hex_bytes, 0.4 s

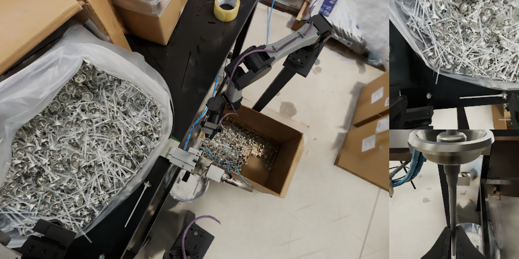R 56 952 168, -29 26 -92, -95 4 31, 4. L -304 470 -122, -41 88 26, 52 -1 86, 90. Camera 783, 0 97 24, 100 0 0

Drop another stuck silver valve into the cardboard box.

81C6E15DA80A62F818FFF800800800800800800000
